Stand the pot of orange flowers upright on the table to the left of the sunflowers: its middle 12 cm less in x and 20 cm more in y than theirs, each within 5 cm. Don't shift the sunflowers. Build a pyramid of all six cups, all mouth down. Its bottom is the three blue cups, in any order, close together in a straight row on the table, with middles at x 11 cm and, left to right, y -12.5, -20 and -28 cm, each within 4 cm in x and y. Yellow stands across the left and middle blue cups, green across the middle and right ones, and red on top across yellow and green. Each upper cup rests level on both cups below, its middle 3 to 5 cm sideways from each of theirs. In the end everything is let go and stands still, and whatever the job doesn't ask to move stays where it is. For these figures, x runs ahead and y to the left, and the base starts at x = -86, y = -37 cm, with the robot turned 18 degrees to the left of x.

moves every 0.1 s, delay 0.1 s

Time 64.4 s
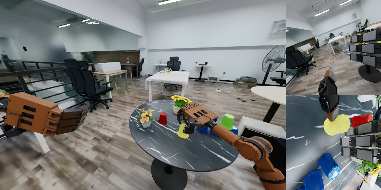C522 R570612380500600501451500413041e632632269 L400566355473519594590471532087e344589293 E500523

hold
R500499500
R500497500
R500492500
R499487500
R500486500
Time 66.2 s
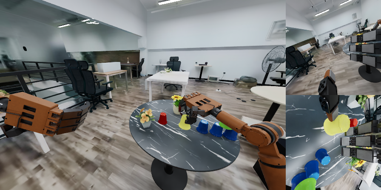C522 R570594380500600500451500413041e631625283 L400566355473519594590471532087e344589292 E500523

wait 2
R529496508499503499500e514493500
R592482522499511499500e542479499
R639463525500518500500e560466494
R613462512501514501500e548470493
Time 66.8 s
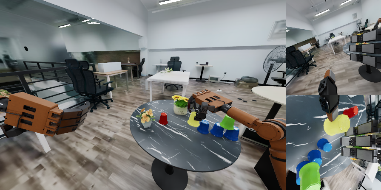C522 R603586388500600499439499421041e640620282 L400566355473519594590471532087e344589293 E500523

R552479503501506500500e522485496
R509496499
hold
hold
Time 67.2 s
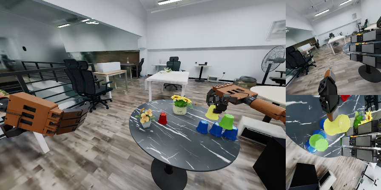C522 R616581388501600500435501424041e649614280 L400566355473519594590471532087e344589293 E500523

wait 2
R500504499
R500508497
R501512497
R502514499
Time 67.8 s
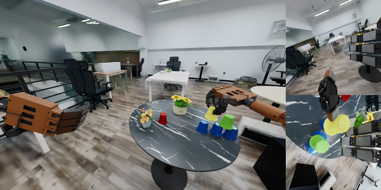C522 R616584387500600500435500424041e649616278 L400566355473519594590471532087e344589293 E500523

R503514499
R503514499
R503514499
R502509499
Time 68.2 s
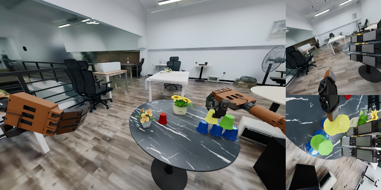C522 R617589387500600500435501424041e650618274 L400566355473519594590471532087e344589293 E500523

R501507499
R501507500
R501506500
R501505500
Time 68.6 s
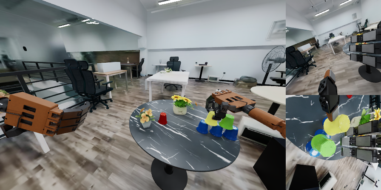C522 R617592387500600500435500424041e650619271 L400566355473519594590471532087e344589293 E500523

R500502500500500500516
R500501500500500500516
hold
hold
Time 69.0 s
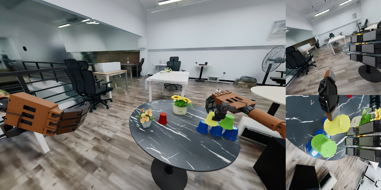C522 R617593387500600500435500424055e650620271 L400566355473519594590471532087e344589293 E500523

hold
hold
hold
R500500498500500500512
R500500496500500500512
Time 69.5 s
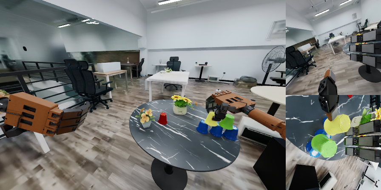C522 R617593387500600500435500424065e650620271 L400566355473519594590471532087e344589293 E500523

R500497495500501500509
R499493494500500500507
R500489496
R499487498
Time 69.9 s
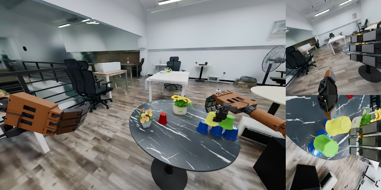C522 R617591384500600500435500424074e651619271 L400566355473519594590471532087e344589293 E500523

R500486499
R500486500
R500491500
R500491499
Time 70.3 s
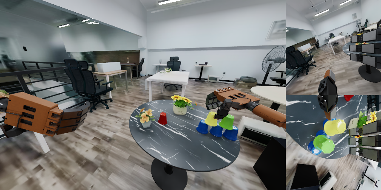C522 R617584384500600501435501424074e651617275 L400566355473519594590471532087e344589293 E500523

R500487499
R500486500
R500485500
R501492500
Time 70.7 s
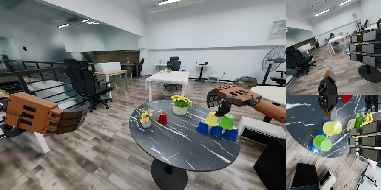C522 R617579384500600500435500424074e651615277 L400566355473519594590471532087e344589293 E500523

R501497500
hold
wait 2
R497501504500501501500e496502503
R490502514500502503500e485504513
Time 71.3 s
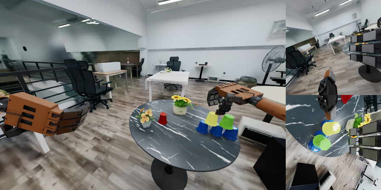C522 R617579384500600501434500425074e648614281 L400566355473519594590471532087e344589293 E500523

R479503527499502504500e471505525
R465503538499502505500e458504535
R449501544499502506500e446501540
R433499545498501504500e436496542
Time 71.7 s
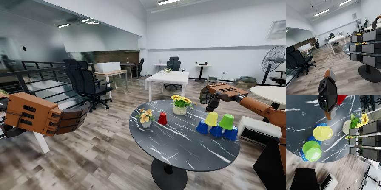C522 R603580399492600499432494427074e633614292 L400566355473519594590471532087e344589293 E500523

R420493542e430489541
R414489534500499499500e429484534
R409483524501498497500e430479527
R410481514501498495500e434477520
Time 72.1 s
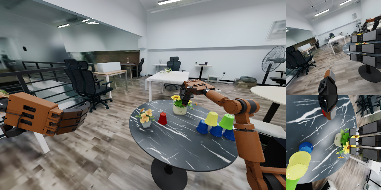C522 R568576414493600497433493426074e606609306 L400566355472519594590471532087e344589292 E500523

R424481506502498494500e445478512
R440483500502498495500e458483506
R464489498502498497500e476490502
R486495499e490496501
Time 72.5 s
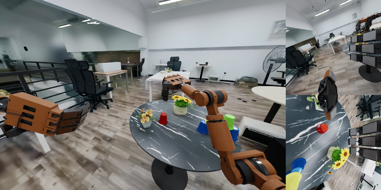C522 R541569415499600500435500424074e588602310 L400566355472519594590471532087e344589293 E500523

R498499500
hold
hold
hold
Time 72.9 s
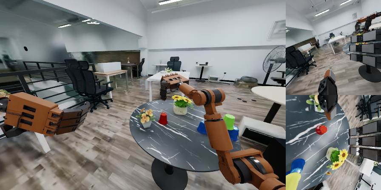C522 R541569415500600501435500424074e586604308 L400566355473519594590471532087e344589293 E500523

hold
R501513501e500508496
R502543503500501500500e504527483
R502576501e508546468
R502592494e510552458
R500586487e510547456
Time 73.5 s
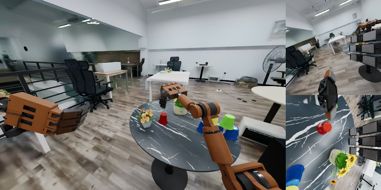C522 R542596415499600500434500425074e588615300 L400566355473519594590471532087e344589293 E500523

R499558487e507530468
R500525493e503512487
R500504499
hold
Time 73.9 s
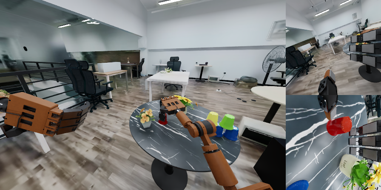C522 R542611411500600500434500425074e591625291 L400566355473519594590471532087e344589293 E500523

hold
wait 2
R500502503500499500489
R500503507500499500489
R500503506
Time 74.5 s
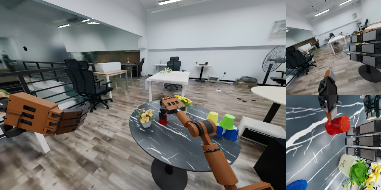C522 R542611413500600500435500424064e591625291 L400566355473519594590471532087e344589293 E500523

R500502505500500500487
R500502506500500500489
R500501504
R500501501500500500489
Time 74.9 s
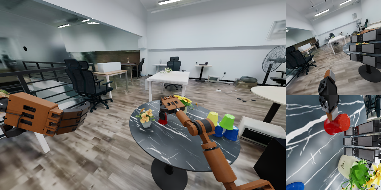C522 R542612415499600500435500424050e592624292 L400566355473519594590471532087e344589293 E500523

R500500500500500500491
hold
hold
hold
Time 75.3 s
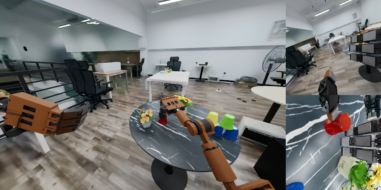C522 R542612415499600500435500424041e592624293 L400566355473519594590471532087e344589293 E500523

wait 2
R500499500
R500497500
R500491500
R500487500
R499486500
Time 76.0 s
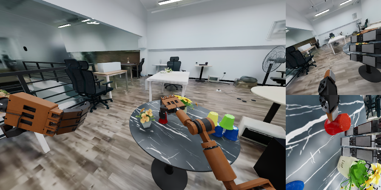C522 R542609415500600500435500424041e592623294 L400566355473519594590471532087e344589293 E500523

R499488500
R501494500
hold
hold
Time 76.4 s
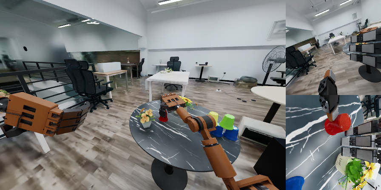C522 R542606415500600500435500424041e591622295 L400566355473519594590471532087e344589293 E500523

hold
R508493500501502499500e498499501
R532476500502508496500e499496504
R563455497503516494500e500492508
R591440489504523494500e500489510
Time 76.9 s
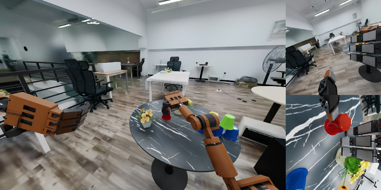C522 R555596415505600502426505432041e591620297 L400566355472519594590471532087e344589293 E500523

R613435475503529496500e501488511
R623440457502533499500e501487512
R618453443500533503500e502487511
R598471438499529507500e502488510
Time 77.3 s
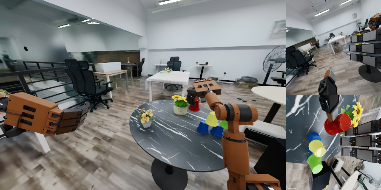C522 R605572398508600501404508472041e592615301 L400566355473519594590471532087e344589293 E500523

R573485445500523508500e502491507
R543494463500514506500e501495504
R516498486500505503500e500497502
R502500498
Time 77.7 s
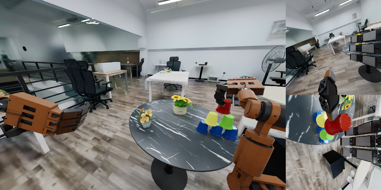C522 R627568382500600500400500495041e592612303 L400566355473519594590471532087e344589293 E500523

hold
hold
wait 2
R500505499
R500511498
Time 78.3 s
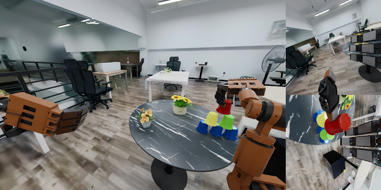C522 R626568382500600500400500495041e592613302 L400566355473519594590471532087e344589293 E500523

R500513498
R500510499
R500508500
R500506500
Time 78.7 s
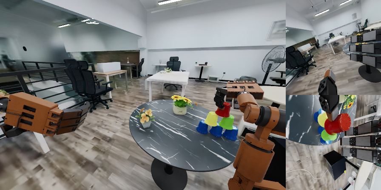C522 R626573382499600500400499494041e592616300 L400566355473519594590471532087e344589293 E500523

R500505500
R500503500500500500515
R500501500500500500515
hold
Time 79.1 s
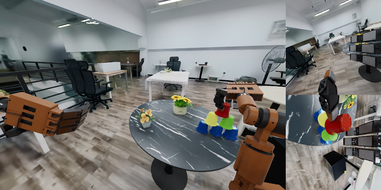C522 R626573382499600501400499494056e592617299 L400566355473519594590471532087e344589293 E500523

hold
hold
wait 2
R499500498500500500513
R497501497500500500513
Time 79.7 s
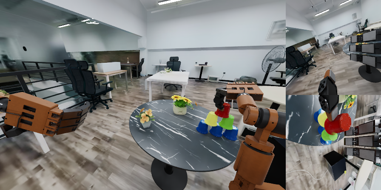C522 R626573381499600501400499494065e592617299 L400566355473519594590471532087e344589293 E500523

R495497497500500500509
R495493497499500500507
R497490498
R498487499
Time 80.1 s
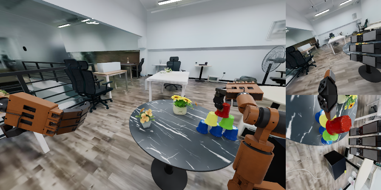C522 R624571380500600500400500494074e591615300 L400566355473519594590471532087e344589293 E500523

R499486500e492489508
R500486500e491489507
R500491500
R499491500
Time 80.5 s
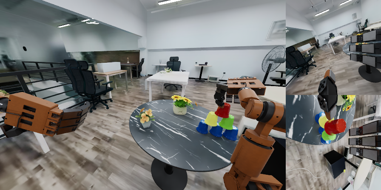C522 R624565380500600500400500494074e589611304 L400566355473519594590471532087e344589293 E500523

R499488499
R499486499
R500486500
R500492500
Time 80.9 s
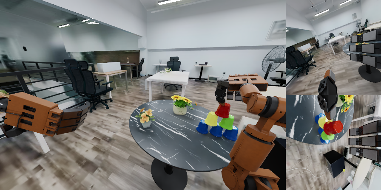C522 R623560380500600500400500494074e588607306 L400566355473519594590471532087e344589293 E500523

R500497500
hold
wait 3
R525498497500506499500e512499503
R581491486500517499500e540492510
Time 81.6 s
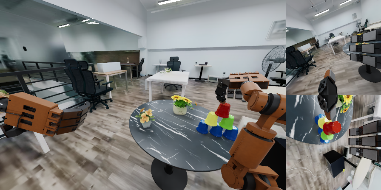C522 R626559380500600500400500496074e592604308 L399566354472519594590471532087e344589292 E500523

R621485471500526500500e561485512
R597486469500521501500e550485508
R545492483500510500500e524492503
R508498497
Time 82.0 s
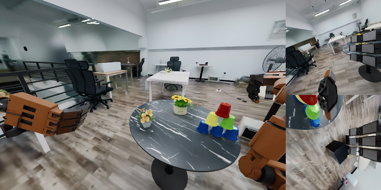C522 R664554369500600500403500525074e607600311 L400566355473519594590471532087e344589293 E500523

hold
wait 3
B505500499
B510501497
B515501496
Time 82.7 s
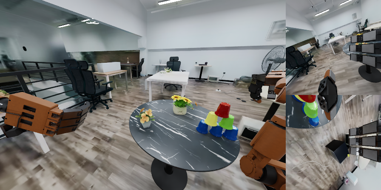C522 R663554370500600500403500524074e608600312 L400566355473519594590471532087e344589294 E500523

B518502495
B520502495
B520502495
B520503495
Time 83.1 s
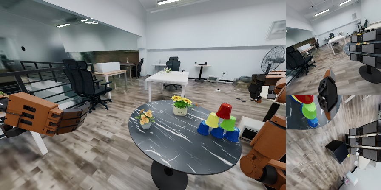C522 R663557366500600500403500526074e606603309 L399569356474519595591471531087e342592295 E500523

B520503495
B519503495
B519503494
B519503494
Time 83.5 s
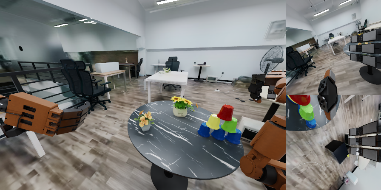C522 R660555368500600500403500524074e605601310 L397567352472519594590471533087e342590289 E500523

B520503494
B520502494
B520502494
B520502495
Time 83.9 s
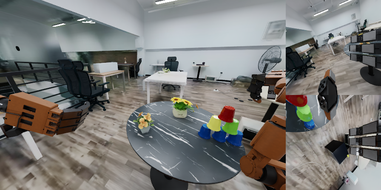C523 R666553369500600500403500525074e610599311 L402565357474519594590471531087e346587295 E500523

B519503495
B519503495
B519503495
B519503494
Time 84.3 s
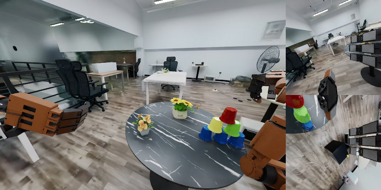C522 R663557368500600500403500526074e607603310 L399569356474519595591471531087e343592295 E500523

B520503494
B520503494
B520503494
B520503495
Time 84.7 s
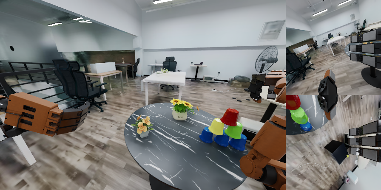C522 R663556368500600500403500526074e607602311 L400568358474519595591471531087e343590297 E500523

B520503495
B519503495
B519503494
B519502494
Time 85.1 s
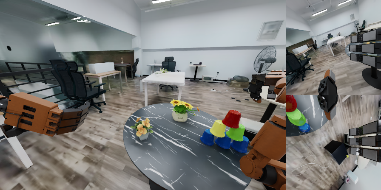C521 R666554368500600500403500525074e611600310 L403566355473519594590471532087e347589293 E500523

B519502494
B520502494
B520503494
B520503495
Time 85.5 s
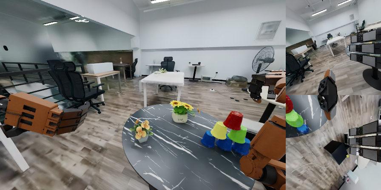C522 R665556370500600500403500524074e610602312 L401568355473519594590471532087e346590293 E500523

B520503495
B519503494
B519503495
B519503495
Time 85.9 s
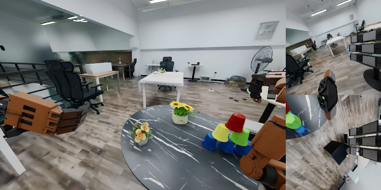C522 R664555369500600500403500525074e608601311 L400567356473519594590471532087e344589295 E500523

B519503494
B520503494
B520503494
B520502494
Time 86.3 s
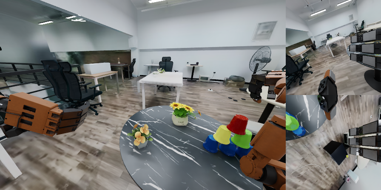C523 R667556365500600500404500527074e610602308 L403568357475519595591471530087e345590296 E500523

B520502495
B519502495
B514502496
B509502497
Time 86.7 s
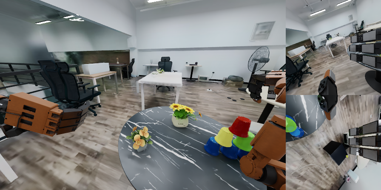C523 R662555369500600500403500526074e606601311 L398567358474519595591471531087e341589296 E500523

B505501498
hold
hold
hold
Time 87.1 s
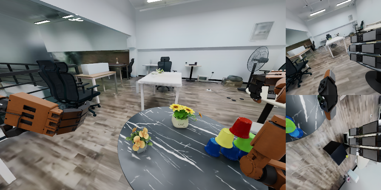C523 R665555368500600500403500525074e609601310 L401567355473519594590471532087e347591293 E500523

hold
L508506500497500497500e505506502
L531522499490500491500e517522504
L561539494482500484500e533543503
L584548484476500478500e547559498
L598545470470500473500e560568488
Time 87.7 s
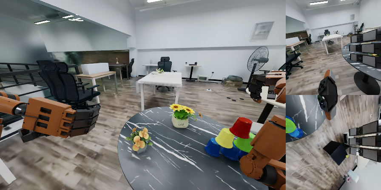C523 R665555368500600500403500525074e609601310 L424581351480547586583461541087e359605292 E500523

L597531459467500470500e566566477
L589513455468500469500e567560467
L573498456470500471500e562548463
L551490465476500477500e550533467
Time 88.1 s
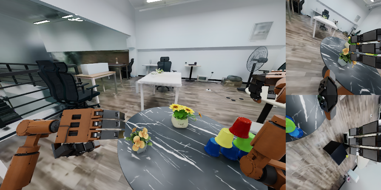C523 R665555368500600500403500525074e609601310 L462588332510584553564454562087e382628283 E500523

L529490480485500486500e531518478
L510496493494500494500e512507491
L502500499
hold
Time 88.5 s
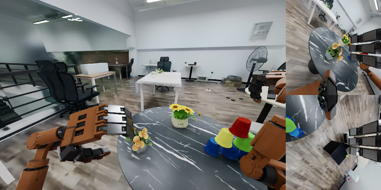C523 R665555368500600500403500525074e609601310 L469586327520589542557455568087e393635276 E500523

hold
hold
L502501500501500501500e500499502
L510504500501501504500e503497506
L519507499500502507500e506494511
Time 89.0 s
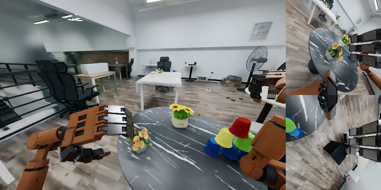C523 R665555368500600500403500525074e609601310 L471587327519589542558455568087e394634277 E500523

L527510497501502510500e509492515
L533515496502503513500e512489518
L536517496504503516500e513486521
L537519495506502518500e514483524
